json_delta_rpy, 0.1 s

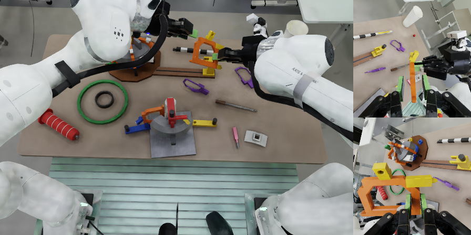R 431 -134 293, 41 67 -62, 26 -74 -62, 16. L 437 -34 390, 25 -73 -63, -42 -67 61, 38. Camera -150 0 1036, 44 0 -90, 2 -100 1

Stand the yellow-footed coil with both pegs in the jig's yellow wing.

{"right": {"position": {"x": 0.4, "y": -0.7, "z": -0.9}, "rotation": {"roll": 0.0, "pitch": 0.0, "yaw": 0.2}, "grip": 0.01}, "left": {"position": {"x": 0.2, "y": 0.3, "z": 0.5}}}
